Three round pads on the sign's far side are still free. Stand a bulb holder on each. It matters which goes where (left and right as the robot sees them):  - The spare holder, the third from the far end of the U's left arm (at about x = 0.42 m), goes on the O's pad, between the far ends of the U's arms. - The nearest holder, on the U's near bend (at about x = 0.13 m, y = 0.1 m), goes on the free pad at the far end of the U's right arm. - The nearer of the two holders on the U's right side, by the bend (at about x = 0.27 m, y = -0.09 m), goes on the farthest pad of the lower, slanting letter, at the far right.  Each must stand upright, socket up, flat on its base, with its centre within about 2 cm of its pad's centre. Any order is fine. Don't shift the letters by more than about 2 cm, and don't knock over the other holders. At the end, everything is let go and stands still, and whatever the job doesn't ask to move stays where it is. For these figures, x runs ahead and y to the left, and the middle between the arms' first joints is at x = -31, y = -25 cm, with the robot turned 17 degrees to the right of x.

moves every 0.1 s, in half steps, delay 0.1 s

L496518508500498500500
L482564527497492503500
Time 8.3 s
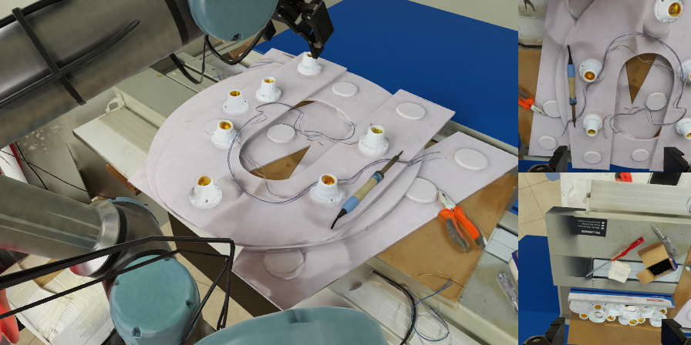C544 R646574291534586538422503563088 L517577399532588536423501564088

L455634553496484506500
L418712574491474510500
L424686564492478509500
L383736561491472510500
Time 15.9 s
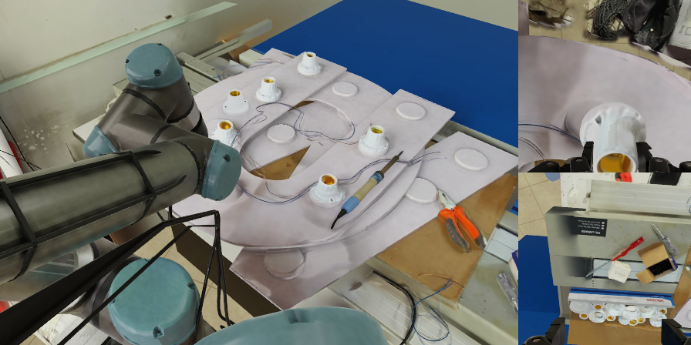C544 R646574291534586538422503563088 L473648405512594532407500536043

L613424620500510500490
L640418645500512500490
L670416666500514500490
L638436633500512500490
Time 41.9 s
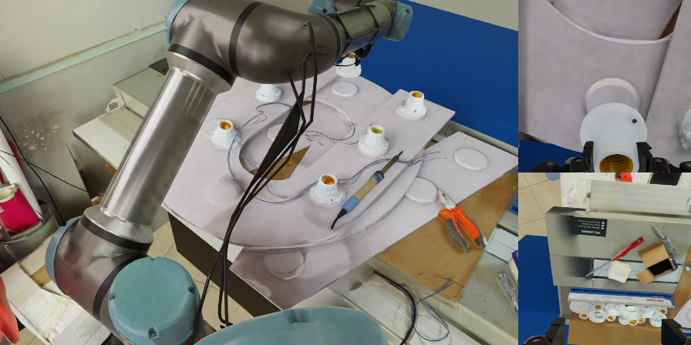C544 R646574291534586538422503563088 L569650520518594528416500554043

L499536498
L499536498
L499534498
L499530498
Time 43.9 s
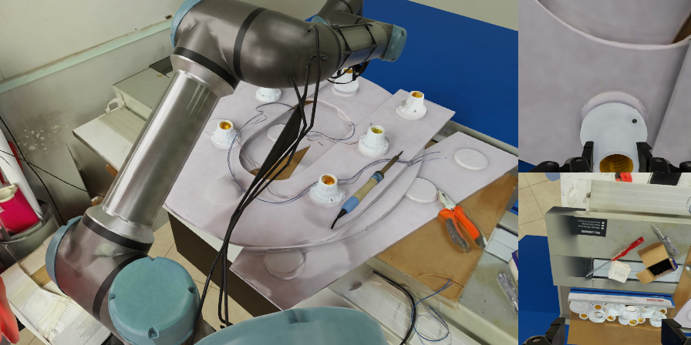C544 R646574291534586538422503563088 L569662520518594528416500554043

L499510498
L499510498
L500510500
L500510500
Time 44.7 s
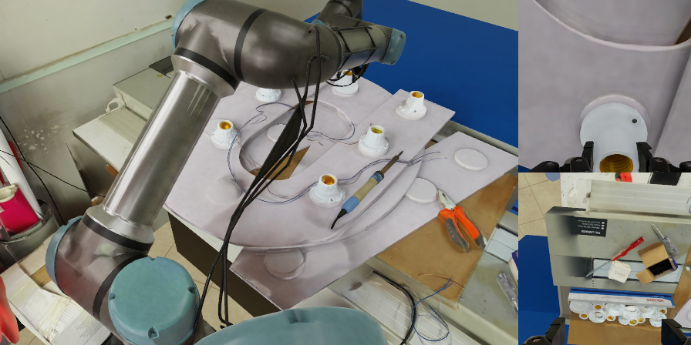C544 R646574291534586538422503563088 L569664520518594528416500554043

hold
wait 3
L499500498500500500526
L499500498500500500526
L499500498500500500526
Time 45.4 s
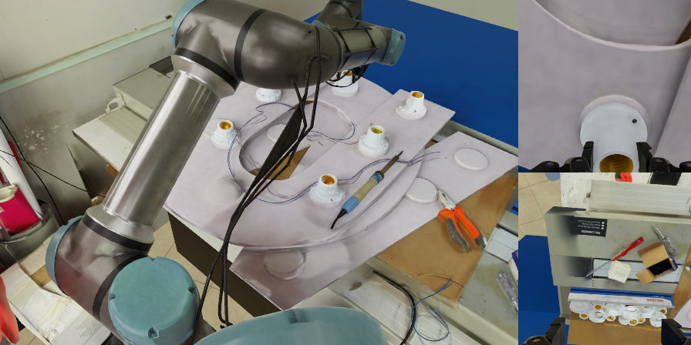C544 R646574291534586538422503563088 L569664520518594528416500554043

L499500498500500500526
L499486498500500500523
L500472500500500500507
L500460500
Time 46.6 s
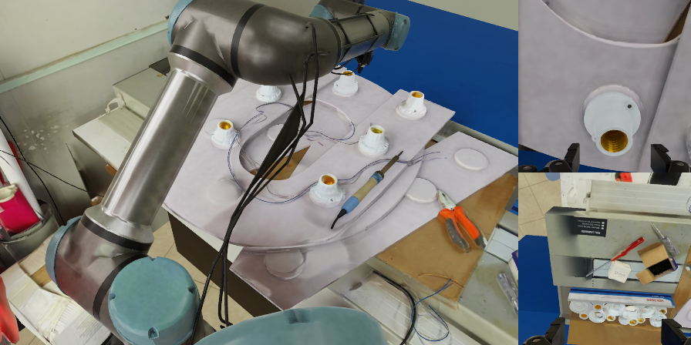C544 R646574291534586538422503563088 L569655520518594528416500554068

L500482500
L500486500
L500490500
L500494500
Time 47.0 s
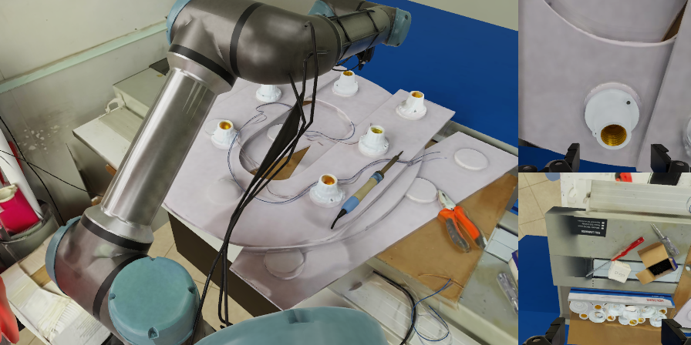C544 R646574291534586538422503563088 L569653520518594528416500554068

L500494500
L501496502
hold
hold
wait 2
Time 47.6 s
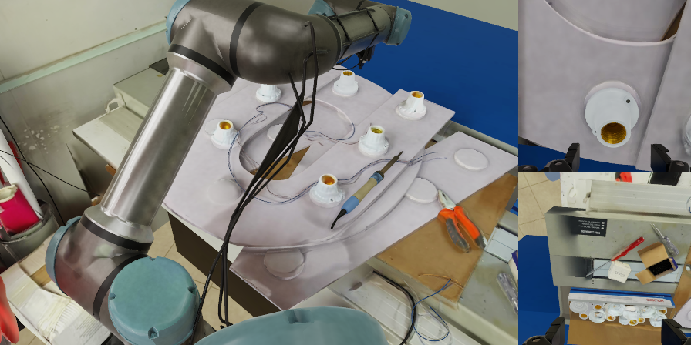C544 R646574291534586538422503563088 L569652520518594528416500554068

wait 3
L502498493
L507492478
L514484455500502500500
L522472423
L529460391502504499500
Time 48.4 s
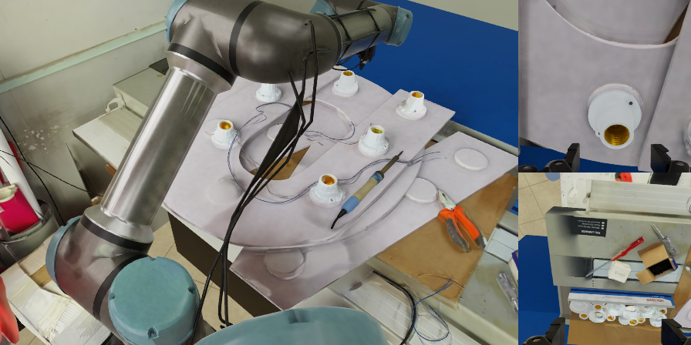C544 R646574291534586538422503563088 L570651518518594528416500554068

L532452358
L528448326500506500500
L520448297500506500500
L507450272500508500500
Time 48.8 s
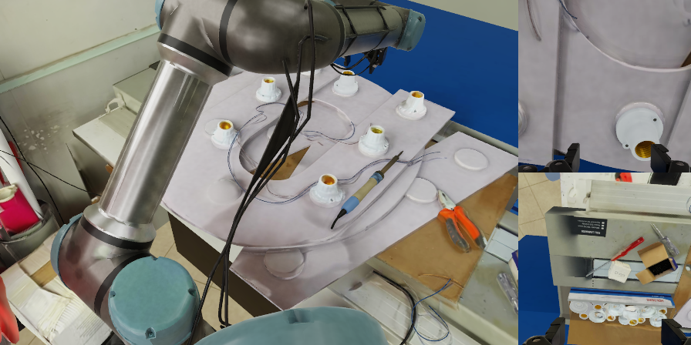C544 R646574291534586538422503563088 L574646502518594528417500556068

L492458251500508500500
L472468237500508500500
L471480296
L455490292
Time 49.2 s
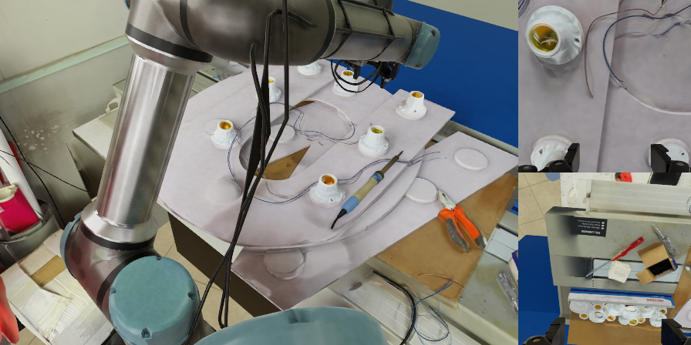C544 R646574291534586538422503563088 L574641474519594527419500558068

L439500288500506500500
L420512271
L403522263502506499500
L419522318
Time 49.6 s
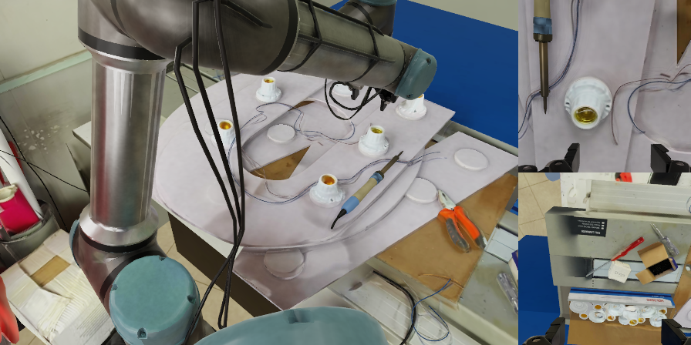C544 R646574291534586538422503563088 L567640448520594527420500560068

L409532326501506497500
L404540336
L397546339
L394550348500504500500
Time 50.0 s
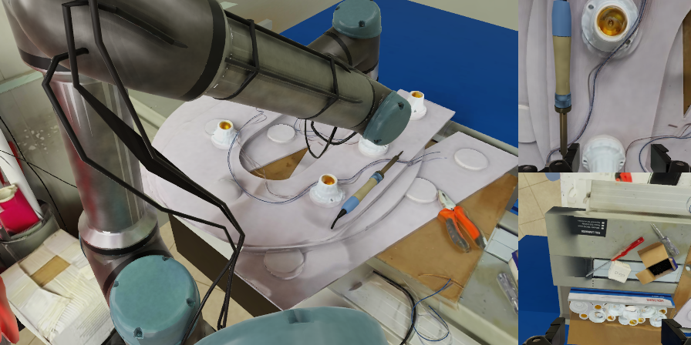C544 R646574291534586538422503563088 L556643426521594527421500562068

L400550367
L415546394500504500500
L436536423
L458524451
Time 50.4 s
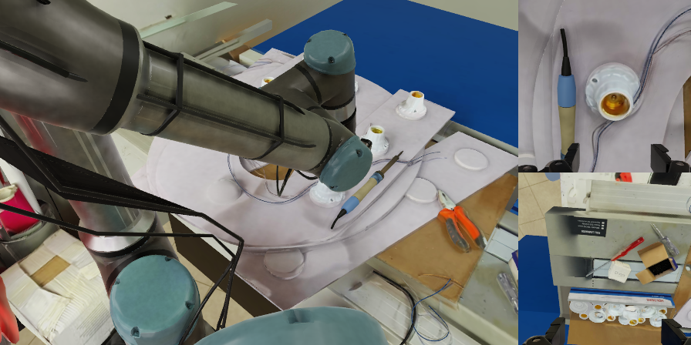C544 R646574291534586538422503563088 L545649409521594526422500563068

L476514472
L487508486
L494504494
L497502497
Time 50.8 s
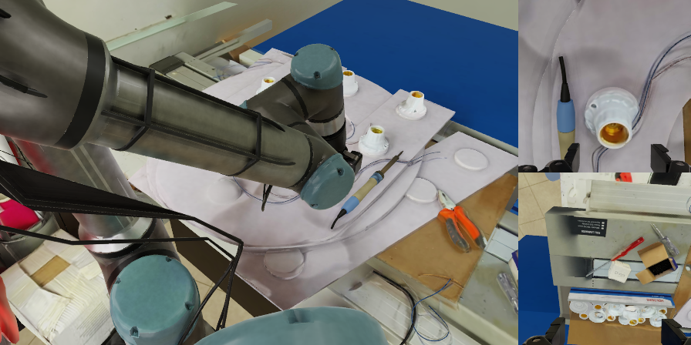C544 R646574291534586538422503563088 L541651405521594526423500564068

hold
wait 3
L503508501
L503516501
L503524501
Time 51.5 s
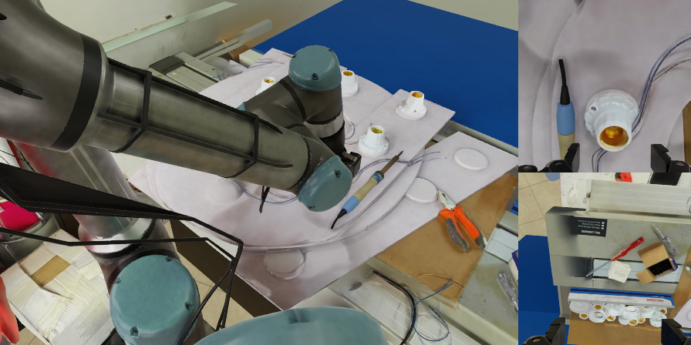C544 R646574291534586538422503563088 L540652404522594526423500564068

L503528501
L501528502
L501526502
L501524502
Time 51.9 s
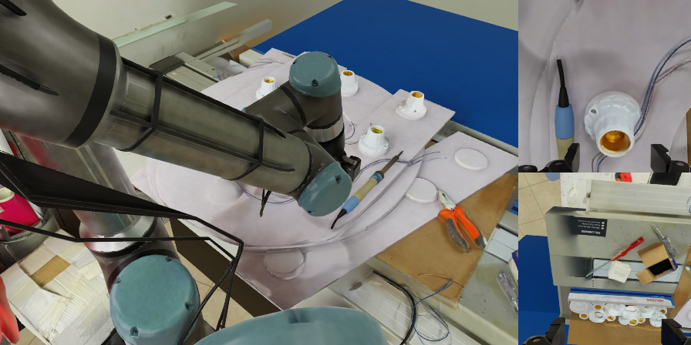C544 R646574291534586538422503563088 L541654405522594526423500564068

L500522500
L500520500
L500520500
L500518500
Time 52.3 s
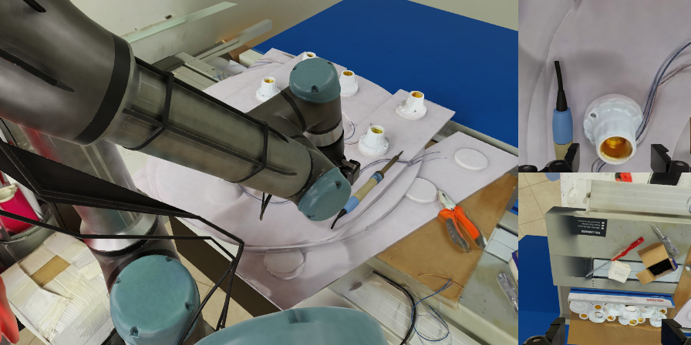C544 R646574291534586538422503563088 L541657405522594526423500564068

L500516500
L500514500
L500514500
L500512500
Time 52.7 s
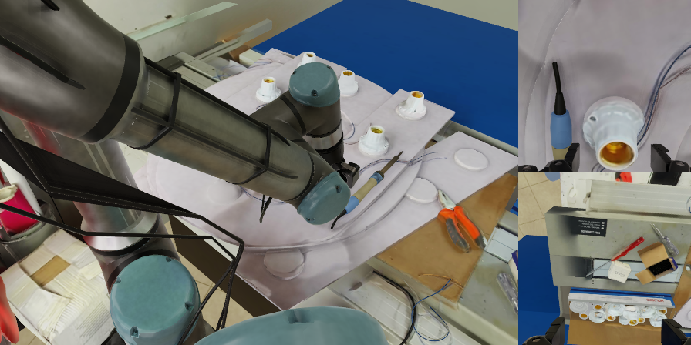C544 R646574291534586538422503563088 L541659405522594526423500564068

L500512500
L500510500
L500510500
L500510500
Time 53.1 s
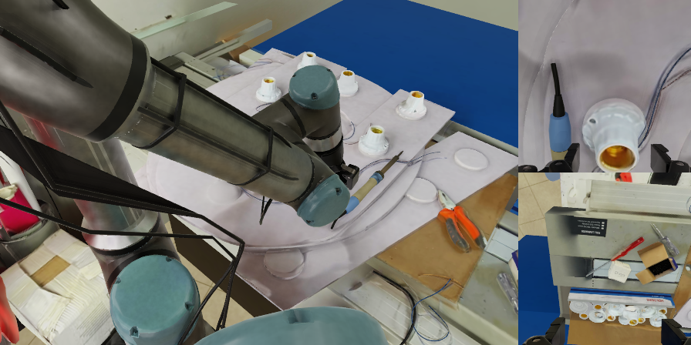C544 R646574291534586538422503563088 L541660405522594526423500564068

L501510502
L501510502
L500510500
L500510500
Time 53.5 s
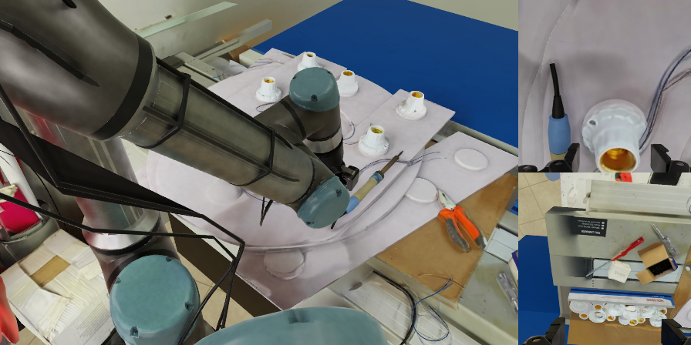C544 R646574291534586538422503563088 L541661405522594526423500564068

L500510500
L500508500
L500506500
L498504501
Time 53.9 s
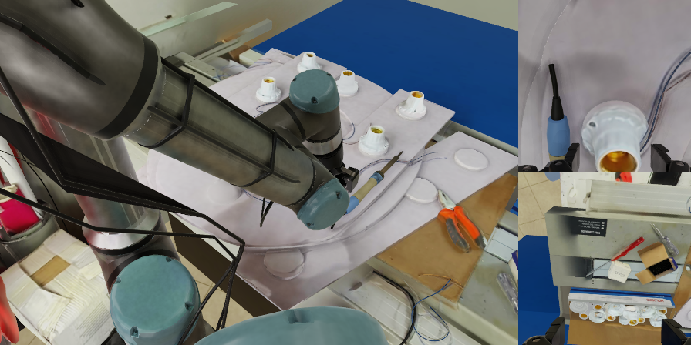C544 R646574291534586538422503563088 L541662405522594526423500564068

hold
hold
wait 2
L500502500500500500460
L500500500500500500460
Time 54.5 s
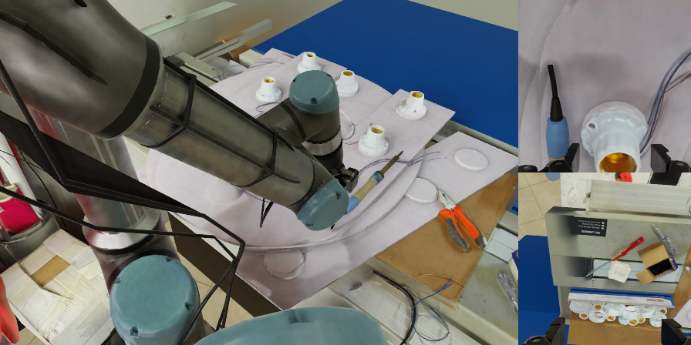C544 R646574291534586538422503563088 L541662405522594526423500564068

L500500500500500500460
hold
L500498500500500500467
L500498500500500500481
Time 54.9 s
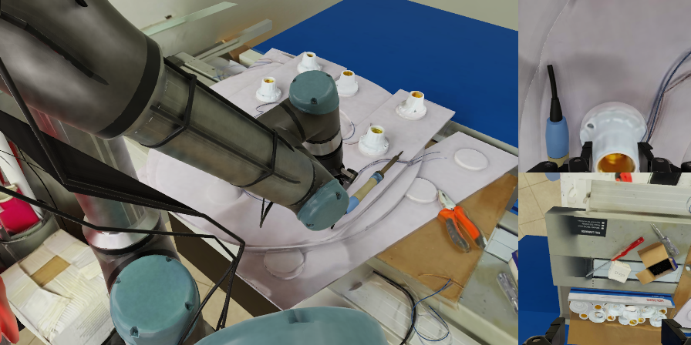C544 R646574291534586538422503563088 L541662405522594526423500564045

L500486500500500500481
L500474500500500500481
L500464500
L503454501
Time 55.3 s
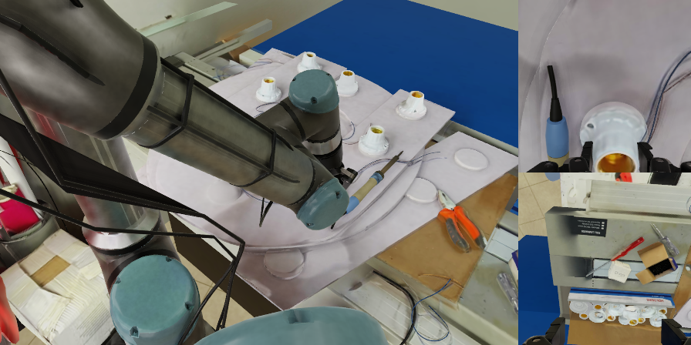C544 R646574291534586538422503563088 L541662405521594526423500564044

L502450499
L502448499
L502448499
L502446499
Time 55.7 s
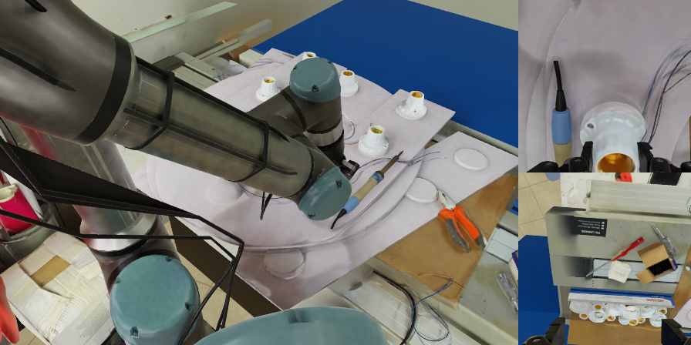C544 R646574291534586538422503563088 L541656405521594526423500564044

L502458499
L502470499
L502482499
L503488501
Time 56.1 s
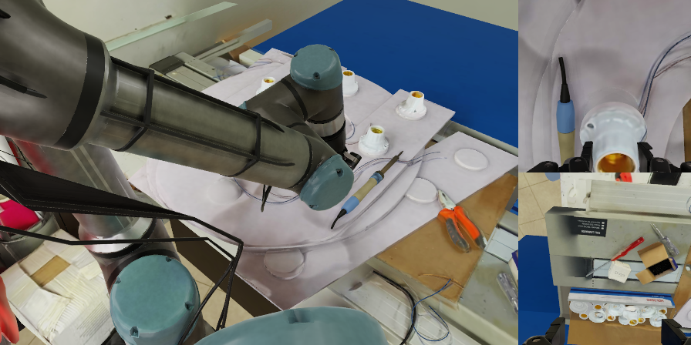C544 R646574291534586538422503563088 L541651405521594526423500564044

L503494501
hold
hold
hold
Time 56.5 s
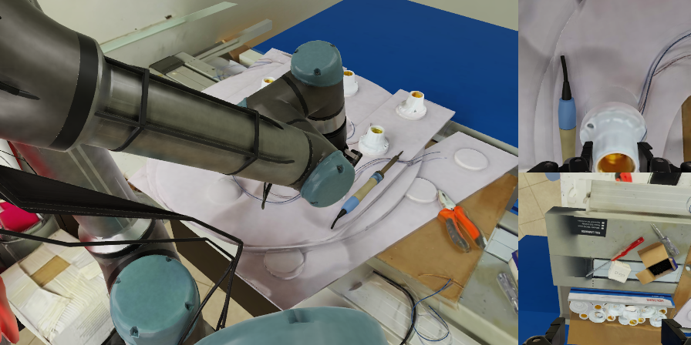C544 R646574291534586538422503563088 L541650405522594526423500564044

hold
L508500504
L530494513
L562484528500502500490
L604474545
L644468563500506500490
L683466579500508500490
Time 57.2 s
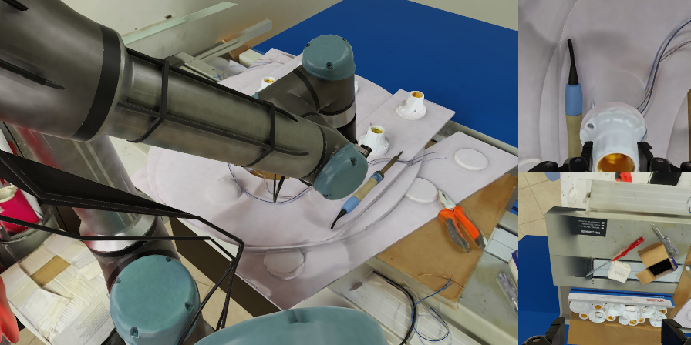C544 R646574291534586538422503563088 L547648408522594526423500564044

L717470593500508500490
L745480601500510500490
L694490580500506500490
L707502580500508500490
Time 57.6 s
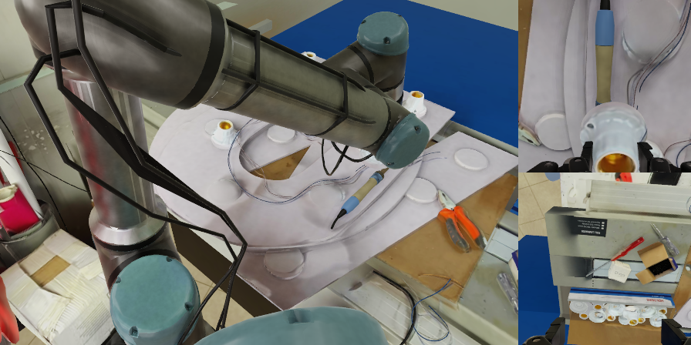C544 R646574291534586538422503563088 L572644418523594526425500566044

L715518581500508500490
L734532587498508501490
L688530569498506501490
L690544569498508501490
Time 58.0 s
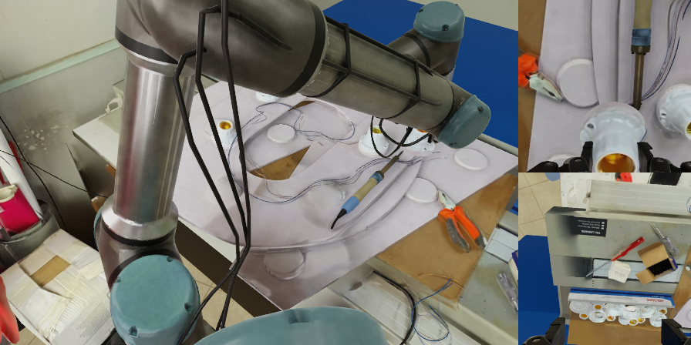C544 R646574291534586538422503563088 L594644427524594525427500568044

L686556564501508502490
L690566562501508502490
L684574556501508502490
L662576548500506500490
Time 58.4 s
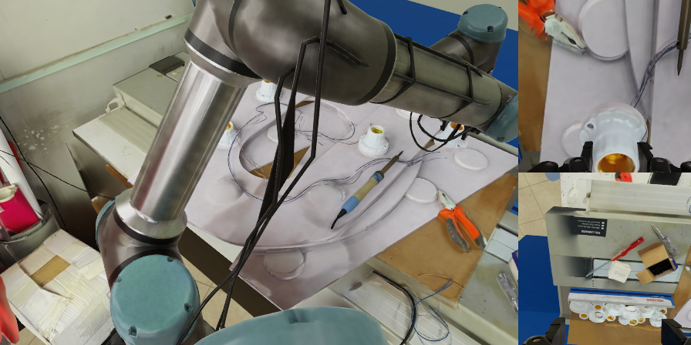C544 R646574291534586538422503563088 L620650437524594524429500571044

L634568539
L596556529
L563538517
L535524509
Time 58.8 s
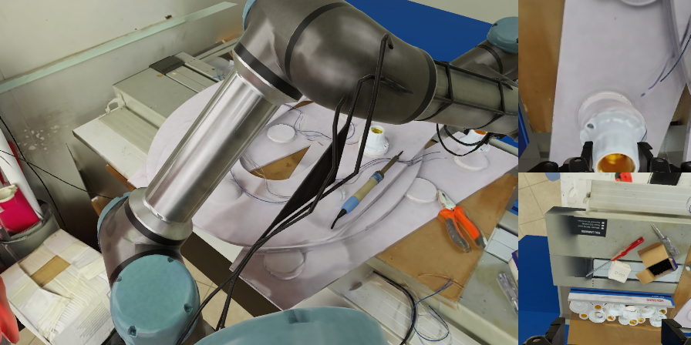C544 R646574291534586538422503563088 L636657442525594524430500572044

L518514502
L508510499
L504508499
L502506499
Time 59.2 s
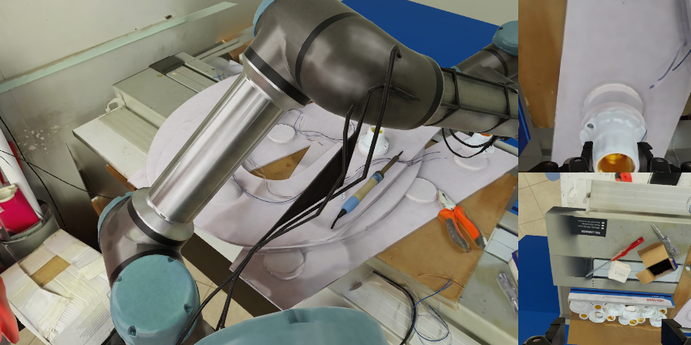C544 R646574291534586538422503563088 L640659443525594524431500572044

L500506500
L499504498
L499504498
L499504498
L499504498
L499504498
L499504498
L499504498
L500504500
L500504500
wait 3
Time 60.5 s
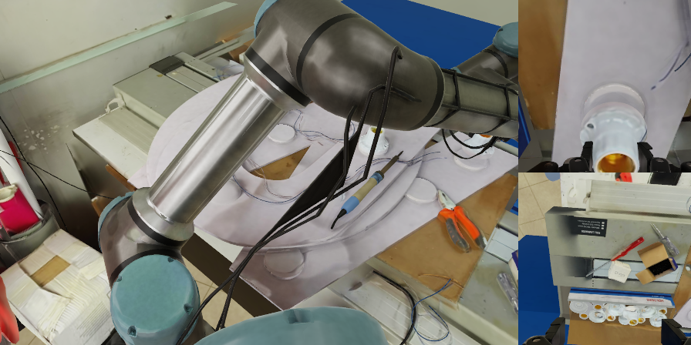C544 R646574291534586538422503563088 L641660443525594524431500572044

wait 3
L500504500
L498510501
L498516501
L498520501
L498522501
L498520501
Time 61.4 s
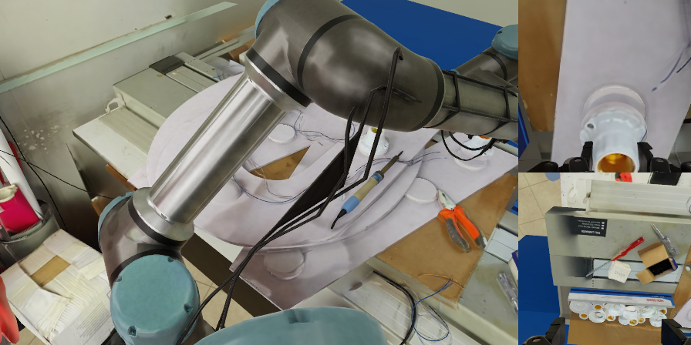C544 R646574291534586538422503563088 L641662443525594524431500572044

L498520501
L498518501
L499516503
L499514503
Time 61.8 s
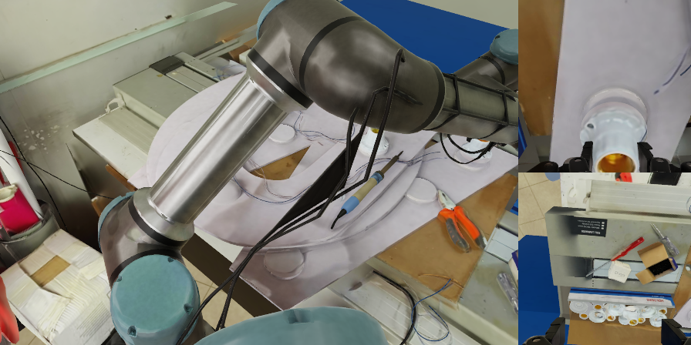C544 R646574291534586538422503563088 L641664443525594524431500572044

L499514503
L496512501
L496512501
L496510501
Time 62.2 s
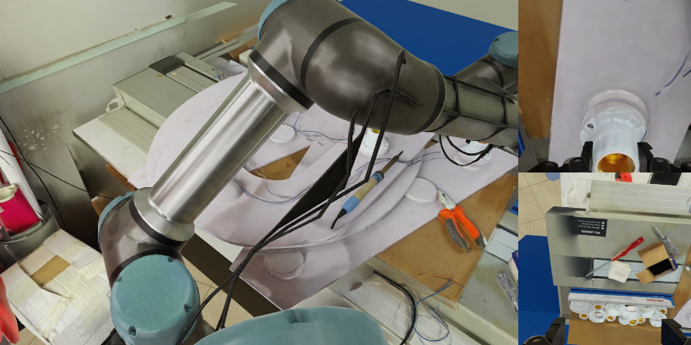C544 R646574291534586538422503563088 L641665443525594524431500572044

L498510501
L498510501
L498510501
L498510501
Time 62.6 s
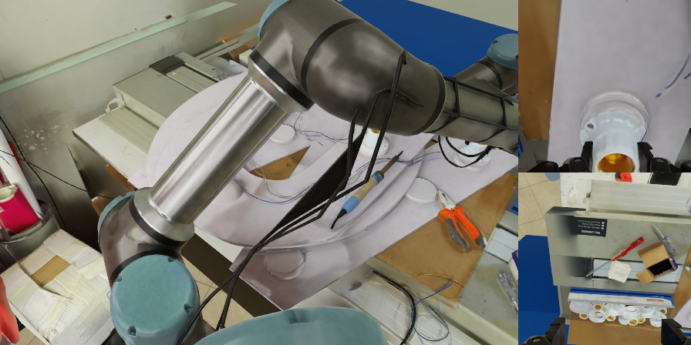C544 R646574291534586538422503563088 L640666443525594524431500572044

L499510503
L499510503
L499510503
L496510501
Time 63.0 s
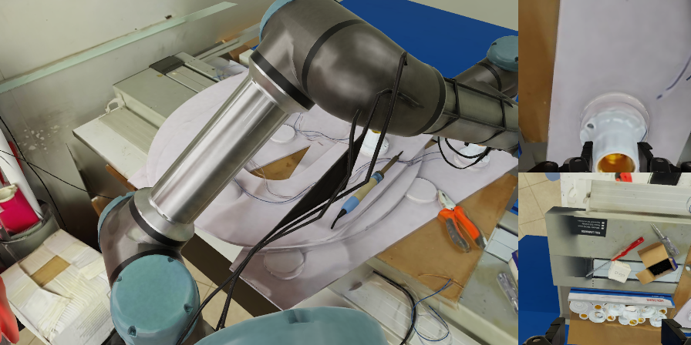C544 R646574291534586538422503563088 L640667443525594524431500572044

L498506501
L498506501
L498504501
hold
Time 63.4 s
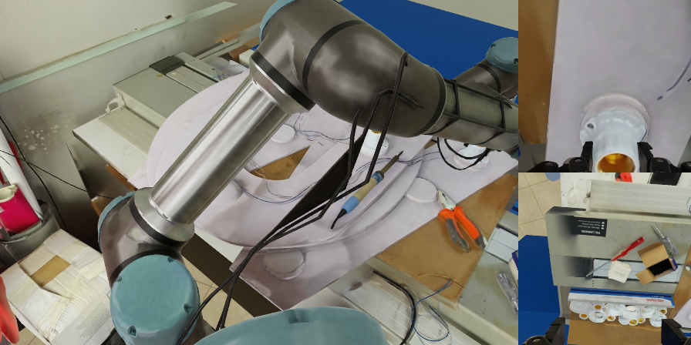C544 R646574291534586538422503563088 L640668443525594524431500572044

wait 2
L498502501500502500524
L498500501500502500524
L498500501500502500524
L498500501500500500524
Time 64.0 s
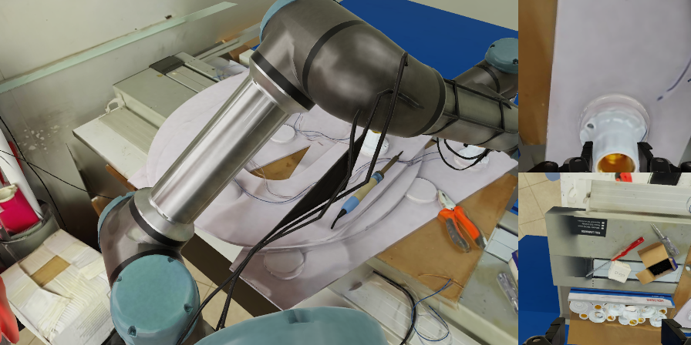C544 R646574291534586538422503563088 L640668443525594524431500573046

L498486501500500500521
L500474500500500500507
L500462500
L500450500
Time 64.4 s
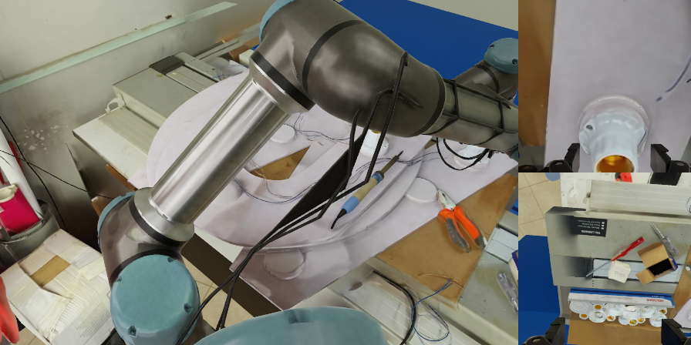C544 R646574291534586538422503563088 L640668443525594523431500573068

L503444501
L503442501
L503446501
L501446502
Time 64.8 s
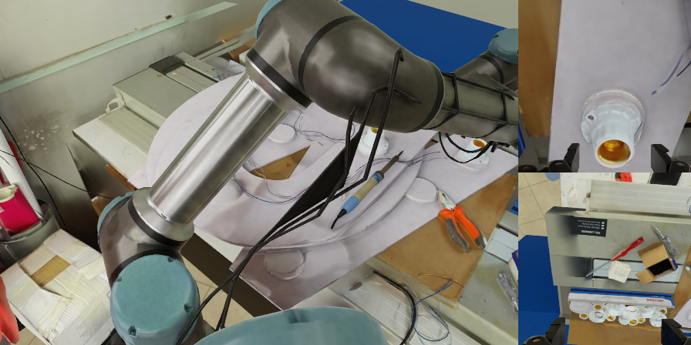C544 R646574291534586538422503563088 L640663443525594523431500573069

L500446500
L500444500
L500442500
L502442499
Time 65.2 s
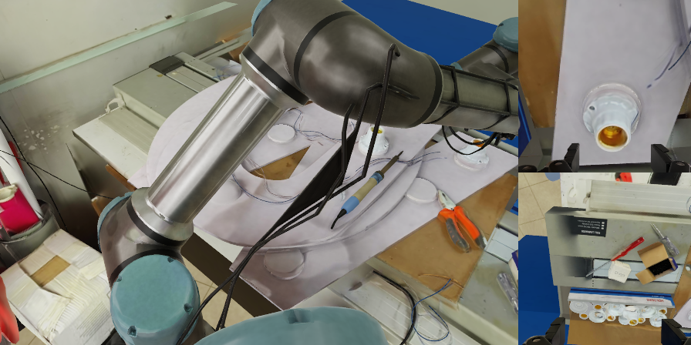C544 R646574291534586538422503563088 L640658443525594523431500573069

L503440501
L503446501
L502458499
L500468500
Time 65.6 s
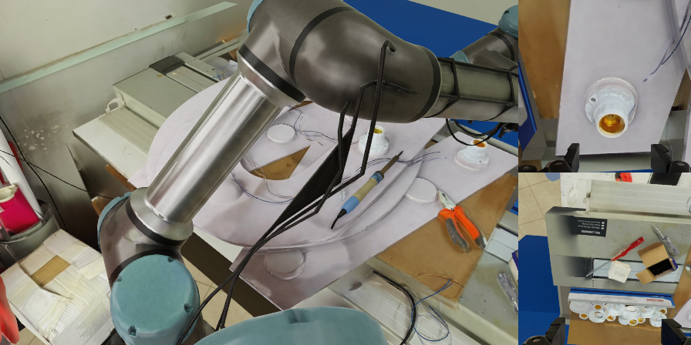C544 R646574291534586538422503563088 L640652443525594523431500573069

L500478500
L500484500
L500488500
L500490500
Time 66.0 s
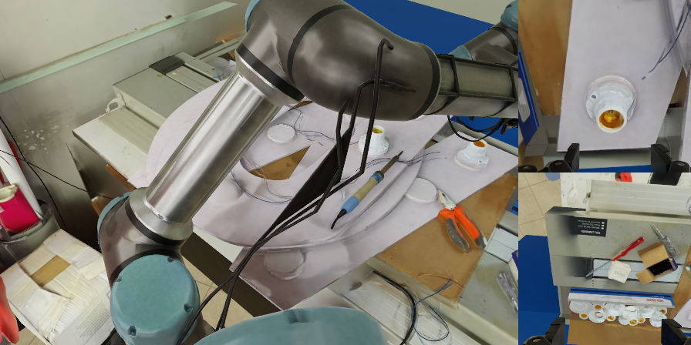C544 R646574291534586538422503563088 L640649443525594523431500573069

L500492500
L500494500
hold
hold
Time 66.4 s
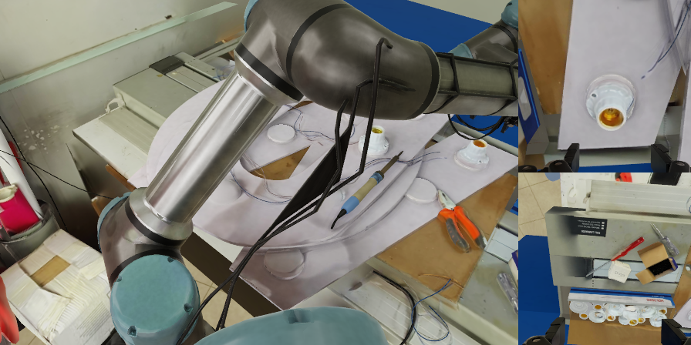C544 R646574291534586538422503563088 L640648443525594523431500573069

hold
hold
hold
hold
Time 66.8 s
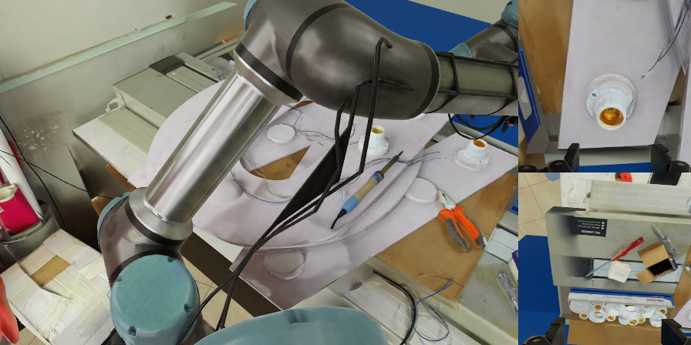C544 R646574291534586538422503563088 L640648443525594523431500573069

hold
hold
hold
hold
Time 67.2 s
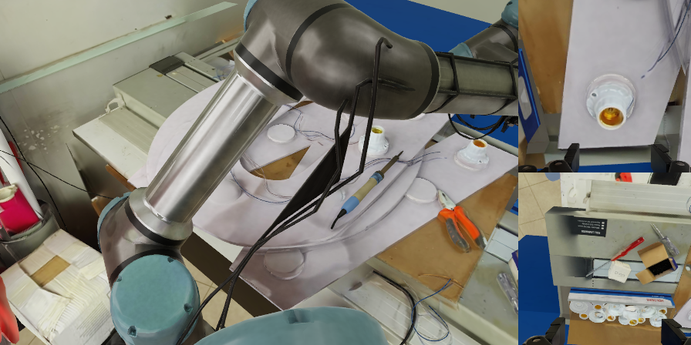C544 R646574291534586538422503563088 L640648443525594523431500573069

hold
hold
hold
hold
